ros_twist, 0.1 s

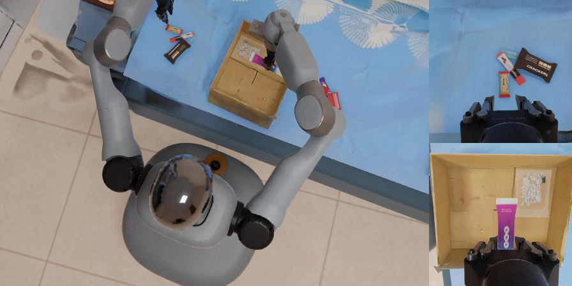R 571 -64 151, -4 -4 -100, 100 -4 -4, 32. L 627 366 94, -2 -8 -100, -100 -4 3, 40. Camera -54 -100 1737, 17 7 -98, 38 -93 0

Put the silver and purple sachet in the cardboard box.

right_twist: {linear: {x: -0.006, y: 0.004, z: -0.128}, angular: {x: 0.00, y: 0.00, z: 0.00}}
right_gripper: {position: 0.025}
left_twist: {linear: {x: -0.009, y: -0.014, z: -0.097}, angular: {x: 0.00, y: 0.00, z: 0.00}}
left_gripper: {position: 0.040}
